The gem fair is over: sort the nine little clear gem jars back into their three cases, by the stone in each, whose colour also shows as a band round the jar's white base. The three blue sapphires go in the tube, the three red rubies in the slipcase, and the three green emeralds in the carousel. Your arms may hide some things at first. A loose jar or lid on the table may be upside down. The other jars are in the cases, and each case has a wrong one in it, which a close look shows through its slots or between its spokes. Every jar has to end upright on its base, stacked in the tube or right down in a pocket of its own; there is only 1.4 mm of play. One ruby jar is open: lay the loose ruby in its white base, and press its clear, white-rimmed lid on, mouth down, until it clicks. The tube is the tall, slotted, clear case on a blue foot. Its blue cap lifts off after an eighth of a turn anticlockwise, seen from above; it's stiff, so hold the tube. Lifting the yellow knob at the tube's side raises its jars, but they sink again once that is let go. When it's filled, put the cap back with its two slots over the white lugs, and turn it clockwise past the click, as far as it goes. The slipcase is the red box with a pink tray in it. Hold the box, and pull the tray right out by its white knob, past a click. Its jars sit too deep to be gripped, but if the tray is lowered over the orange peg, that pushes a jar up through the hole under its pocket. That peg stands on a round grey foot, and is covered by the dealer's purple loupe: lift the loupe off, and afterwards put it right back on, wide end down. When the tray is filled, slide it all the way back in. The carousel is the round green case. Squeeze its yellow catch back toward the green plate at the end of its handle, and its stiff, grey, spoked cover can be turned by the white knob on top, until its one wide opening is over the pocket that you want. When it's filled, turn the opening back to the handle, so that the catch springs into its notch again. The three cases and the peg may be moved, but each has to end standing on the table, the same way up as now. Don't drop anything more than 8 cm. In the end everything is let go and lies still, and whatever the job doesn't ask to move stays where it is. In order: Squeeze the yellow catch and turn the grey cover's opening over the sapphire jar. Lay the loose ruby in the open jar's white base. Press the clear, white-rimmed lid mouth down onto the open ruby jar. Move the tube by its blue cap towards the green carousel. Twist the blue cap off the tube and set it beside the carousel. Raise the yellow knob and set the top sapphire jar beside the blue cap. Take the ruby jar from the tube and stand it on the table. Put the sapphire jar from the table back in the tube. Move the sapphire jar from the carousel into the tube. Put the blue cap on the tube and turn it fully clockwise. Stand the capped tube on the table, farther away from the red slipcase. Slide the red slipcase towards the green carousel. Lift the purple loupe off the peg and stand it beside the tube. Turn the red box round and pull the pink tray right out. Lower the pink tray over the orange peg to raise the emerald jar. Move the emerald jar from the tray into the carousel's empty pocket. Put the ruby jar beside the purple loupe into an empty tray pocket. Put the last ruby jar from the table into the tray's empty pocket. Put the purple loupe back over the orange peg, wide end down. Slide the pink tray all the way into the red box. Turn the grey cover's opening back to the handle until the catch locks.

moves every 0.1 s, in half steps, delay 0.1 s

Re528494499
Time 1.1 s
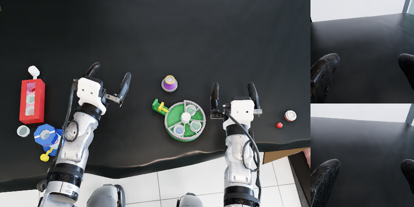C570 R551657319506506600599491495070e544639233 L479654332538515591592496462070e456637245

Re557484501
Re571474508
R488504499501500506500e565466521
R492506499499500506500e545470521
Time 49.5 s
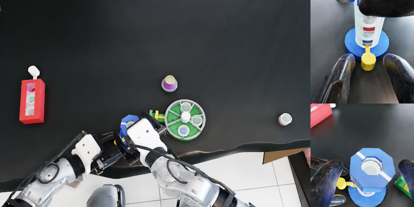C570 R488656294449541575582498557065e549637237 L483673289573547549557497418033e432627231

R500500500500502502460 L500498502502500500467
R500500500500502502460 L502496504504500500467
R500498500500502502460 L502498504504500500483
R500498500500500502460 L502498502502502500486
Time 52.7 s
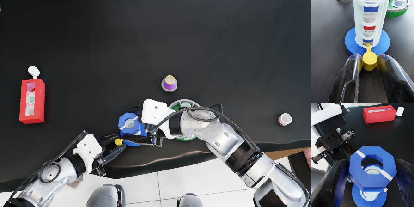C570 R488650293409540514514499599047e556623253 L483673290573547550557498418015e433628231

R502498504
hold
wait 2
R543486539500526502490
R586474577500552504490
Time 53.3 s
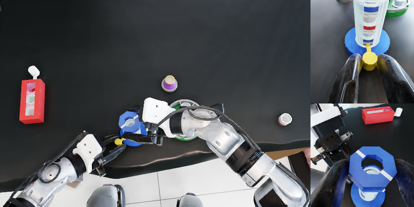C570 R490649295410540517518499598047e558622252 L483673290573547550557498418016e433628231

R612466596503570508490
R610466596503572510490
R614492577503570506490
R620520560500566504490
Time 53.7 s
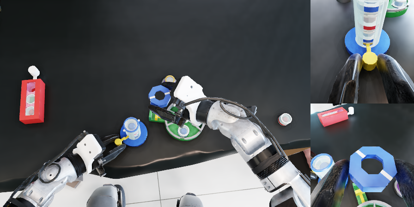C570 R510645311424536554558499581047e563622247 L483673290573547550557498418016e433628231

R625560534498562500490
R627580519500560498490
R628592509499560494490
R630594509499558492490
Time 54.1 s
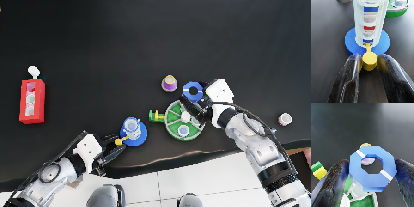C570 R530659315450539577584503554047e564626241 L483673290573547550557498418016e433628231

R601576504499546494490
R579558501499534494490
R544538497501516494490
R522530495499506494490
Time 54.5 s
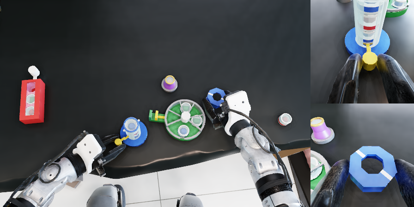C570 R543669316468539586594502534047e561629238 L483673290573547550557498418016e433628231

R507526493
R499524494
R500516496
R499510494500496496490
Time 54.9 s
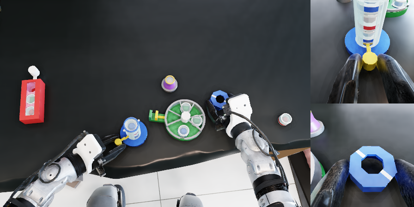C570 R545672316471540587595502531047e559631239 L483673290573547550557498418016e433628231

R497506494500496496490
R495506495500496496490
R497506494
R497506494
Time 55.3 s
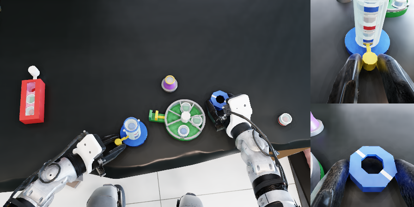C570 R545673316471540587595501531047e559631239 L483673290573547550557498418016e433628231

R497506494
R498504496
R500502498
hold
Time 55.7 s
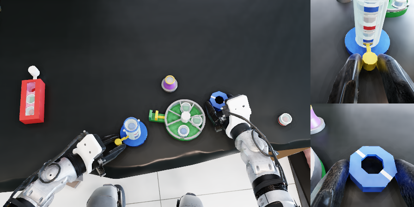C570 R545673315470540587595500533047e559631239 L483673290573547550557498418016e433628231

hold
R500502498500500500520
R500502500500500500520
R500500500500500500516
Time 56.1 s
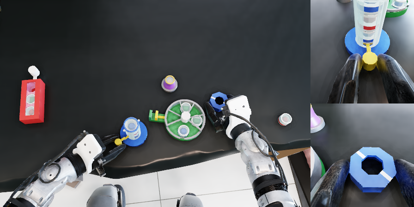C570 R545673315470540587595500533064e559631239 L483673290573547550557498418016e433628231

hold
hold
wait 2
R501470492 L500480500
R504442485 L500460500
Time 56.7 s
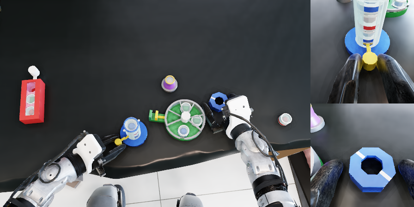C570 R545672315470541586594499533065e561630238 L483673290573547549557498418016e432627231

R452418489498488500479 L502464500
R395412500496476500479 L504482500
R365414498492468499489 L502496498
R364418494489468495500
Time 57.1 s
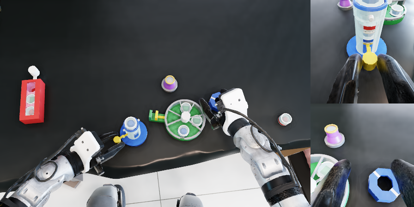C570 R536659314463542583591497542045e565626237 L483668290573547550557498418016e430625231

R369432479487468495500
R371446465485466494500
R375470434485464494500
R381486413487462491500
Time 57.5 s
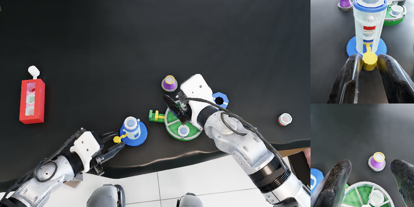C570 R510646309447549569578497562045e562624246 L483668290573547550557498418016e430625231

R383496397487460493500
R381496395487460493500
R425500430491474495500
R470502467496488496500
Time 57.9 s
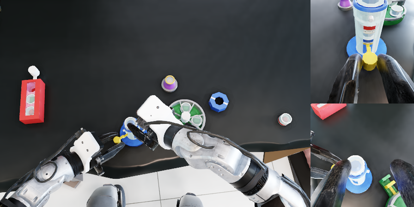C570 R490645293435555551562500579045e557625250 L483668290573547550557498418016e430625231

R499502494
R498496498
R498496500
R496496500
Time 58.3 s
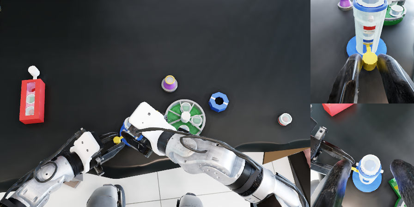C570 R491646292435557551561499579045e556626251 L483668290573547550557498418016e430625231

R498496502
R498496502
hold
hold
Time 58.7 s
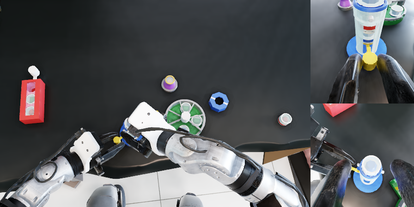C570 R490645292435556550561500579045e556626251 L483668290573547550557498418016e430625231

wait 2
R493510509
R486522518
R488526518
R495524511
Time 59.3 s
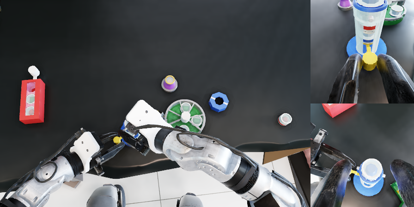C570 R489647293434556550561501579045e555626252 L483668290573547550557498418016e430625231

R499522506
R498522502
R500516500
R500508500
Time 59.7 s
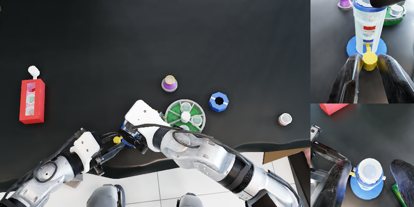C570 R488651295435557551562500579045e554627251 L483668290573547550557498418016e430625231

R500504500502500500460
R500504498502500500460
R500504498502500500471
R500502500502500498473
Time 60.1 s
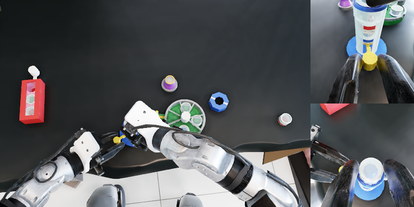C570 R488651294434556551561500579027e554627251 L483668290573547550557498418016e430625231

R500502498500500498473
R502502498500500498473
R502488500
R500476498
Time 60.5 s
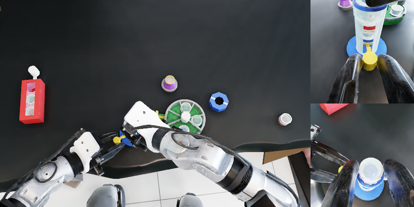C570 R488651294435556551561500579027e554627251 L483668290573547550557498418016e430625230

R500464500
R498458500
R544470517500510502490
R593484535498520502490
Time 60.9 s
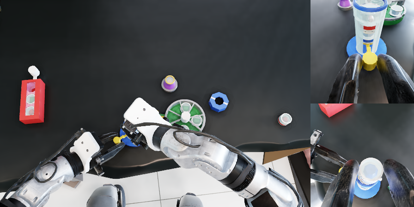C570 R491646295437557552563498578027e556625251 L483668290573547550557498418016e430625230

R620490548500524504490
R617486551501524508490
R620494548503526506490
R624500546503528506490
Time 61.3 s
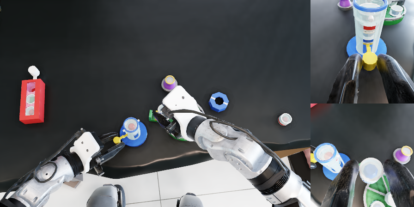C570 R513647303446558560574500567027e565621245 L483668290573547550557498418016e430625230

R622518526504526504490
R620532510504524504490
R618546496506524501490
R618550490508524501490
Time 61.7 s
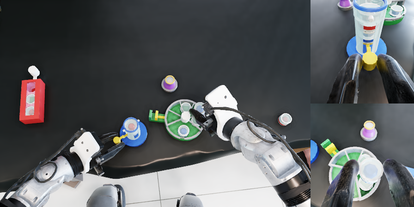C570 R534655303455559567584502555027e571619235 L483668290573547550557498418016e430625230

R619552488508524501490
R623552488508522499490
R602542492508518499490
R582530492506514497490
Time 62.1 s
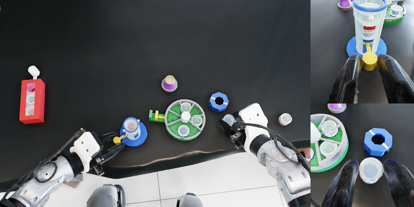C570 R553666299464557574590501543027e572620228 L483668290573547550557498418016e430625230

R546520497504508500490
R526516499502506498490
R512514501
R510514501
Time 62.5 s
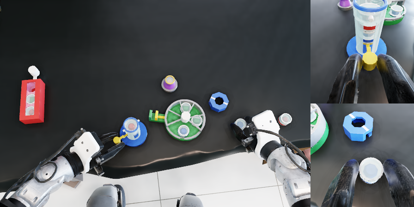C570 R557670299466557575592501540027e571622227 L483668290573547550557498418016e430625230

R510508501
R508504501
R508504497
R508504497
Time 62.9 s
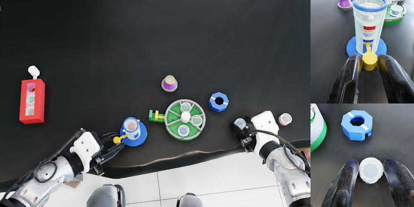C570 R557671299467556576592500540027e571623227 L483668290573547550557498418016e430625230

R508504497
R508504497
R508504497
R508504497
R506502497
R506502497
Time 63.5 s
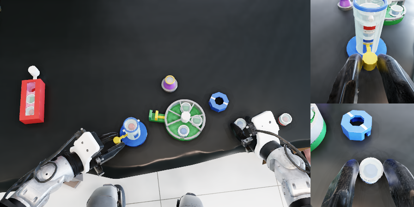C570 R557671299467556576591500540027e571623227 L483668290573547550557498418016e430625230

R504502498
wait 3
R502502500500500500517
R502502500500500500517
R500502500500500500514
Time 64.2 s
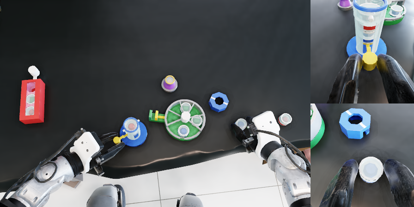C570 R559672298468558575592500539041e571623227 L483668290573547550557498418016e430625230

R493492505
R493492507
R493492507
R496494504
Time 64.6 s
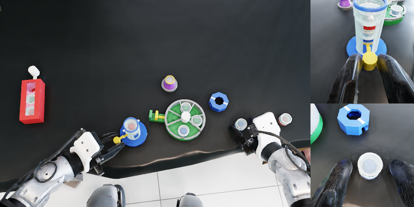C570 R558672299468557575592500539043e571622227 L483668290573547550557498418016e430624230

R500472498 L500478500
R501448494 L500456500
R455444491500486502500 L502462500
R405452493498472502500 L502482500
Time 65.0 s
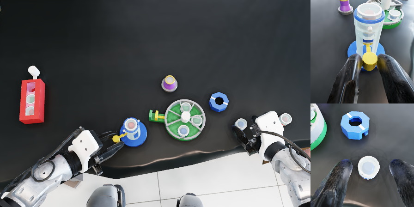C570 R558666298467557575591498542043e573620226 L483664290573547549556499417016e428623230

R374460491496464500500 L500496500
R372464487496462498500
R371466485494460497500
R373468483494460497500
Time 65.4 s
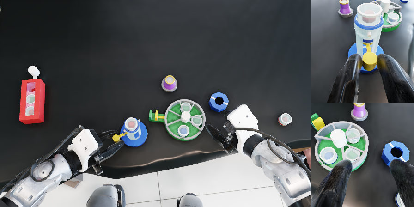C570 R538658297451557566580498560043e573618229 L483663290573547549557498418016e428622230

R373472481492460497500
R375474478492462497500
R375474478491462495500
R377474478491462493500
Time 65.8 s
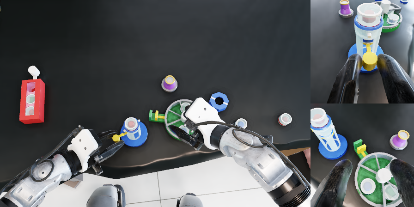C570 R512649296435558550560498580043e568619242 L483663290573546549557498418016e427622230

R379476478491460493500
R383478480491462493500
R432492486491478493500
R477506491493492495500
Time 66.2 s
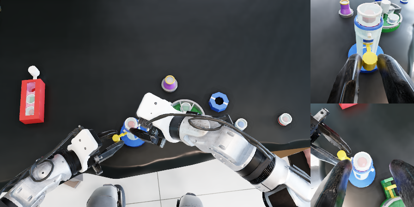C570 R491644293427560532539498592043e559619254 L483663289573547549557498418016e427622230

R504508498
hold
hold
hold
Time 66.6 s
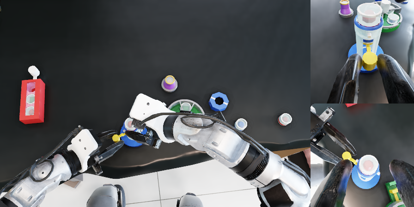C570 R492645293428562532540499592043e557619256 L483663289573547549557498418016e427622230

hold
R488512503
R477524507
R483528508
